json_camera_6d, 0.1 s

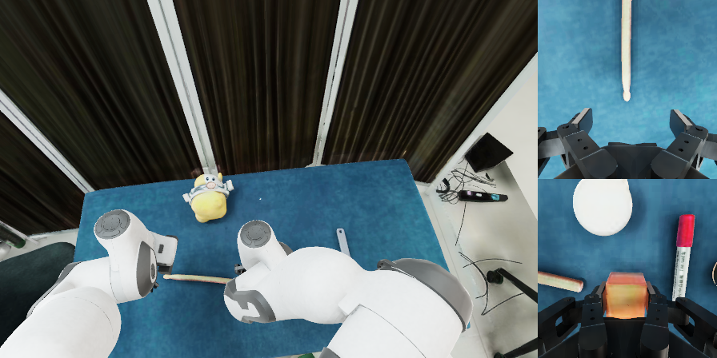R -29 283 1054, 0 50 87, 99 -11 6, 39. L -307 249 982, 1 49 87, -8 87 -49, 85. Camera 1110, -1 -49 -87
{"right": {"position": [-0.029, 0.283, 1.054], "rotation": [-0.131, -0.860, 0.493, 0.991, -0.114, 0.065], "gripper": 0.039}, "left": {"position": [-0.307, 0.249, 0.982], "rotation": [0.997, 0.064, -0.043, -0.076, 0.869, -0.488], "gripper": 0.085}}

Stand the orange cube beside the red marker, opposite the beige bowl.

{"right": {"position": [-0.033, 0.279, 1.075], "rotation": [-0.125, -0.865, 0.486, 0.992, -0.113, 0.054], "gripper": 0.000}, "left": {"position": [-0.307, 0.249, 0.982], "rotation": [0.997, 0.063, -0.043, -0.076, 0.869, -0.489], "gripper": 0.085}}
